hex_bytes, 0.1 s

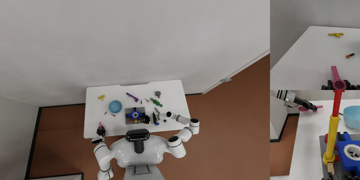R 72 1304 158, -72 69 -6, -9 -1 100, 22. L -386 1365 89, -27 50 82, 95 0 31, 28. Camera 1396, -1 93 36, 100 1 0

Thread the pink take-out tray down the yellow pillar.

80F82A7547F18AB7FBA0588F8207BC7D87E180FFFF
